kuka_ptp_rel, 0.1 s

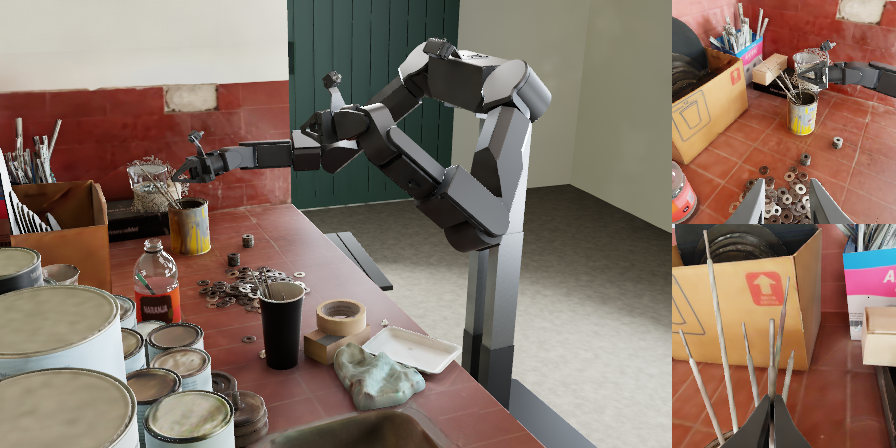R joints -43 25 6 -45 -31 27 14, 806 -352 201, 95 26 -17, 24 -96 -15, 3. L joints 45 -32 -11 94 78 -33 -67, 607 163 431, 44 -86 -24, -89 -46 0, 24. Torso joints 0. Base. Camera 1151 1645 792, -36 -87 -34, -93 38 0

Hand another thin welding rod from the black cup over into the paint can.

R: PTP_REL {A1 0.00, A2 -0.40, A3 0.25, A4 0.00, A5 0.00, A6 0.00, A7 0.03}
R: GRIP(22.3)
L: GRIP(24.0)
